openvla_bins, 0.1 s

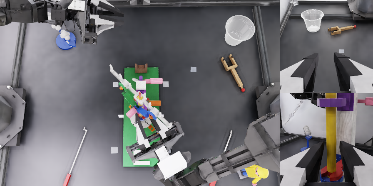R 6 54 646, -46 -89 0, 88 -45 12, 21. L -56 -200 675, 98 4 19, 2 96 -29, 21. Camera 800, -1 -29 -96

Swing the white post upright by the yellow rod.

128 128 128 128 128 128 87 128 128 128 128 128 128 92
